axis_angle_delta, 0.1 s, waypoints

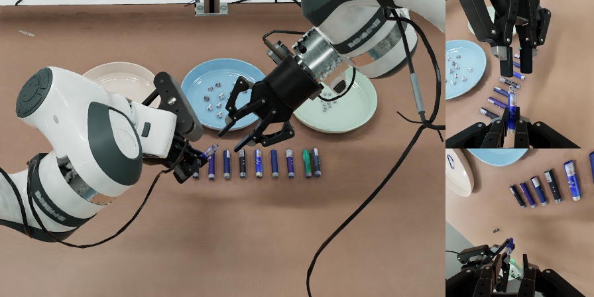R 482 -31 149, -36 70 -61, -50 -70 -51, 35. L 462 30 115, 24 -55 -80, -91 -42 1, 13. Camera -8 -2 854, 55 -1 -83, -1 -100 1

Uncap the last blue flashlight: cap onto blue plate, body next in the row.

right position: 0.1 1.8 -0.9; rotation: 0.37 0.23 -0.90 2.5; gripper: 3.5
left position: 0.1 -0.2 0.3; rotation: 0.05 -0.99 0.13 0.7; gripper: 0.0
